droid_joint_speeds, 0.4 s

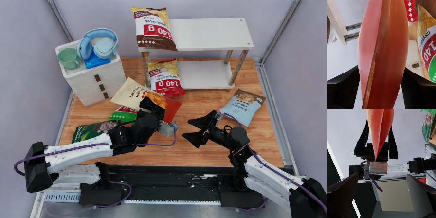R joints 33 46 7 43 -29 108, 168 -65 238, 47 88 6, -21 18 -96, 83. L joints -65 64 46 -10 -46 75, 261 100 258, 91 -24 -34, -31 18 -93, 65. Camera -166 13 953, 51 2 -86, 2 -100 -2

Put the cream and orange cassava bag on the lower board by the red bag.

[0.01, -0.01, 0.01, -0.02, 0.01, 0.01, 0.00, 0.01, 0.00, -0.01, 0.01, 0.01, 0.02, 0.29]
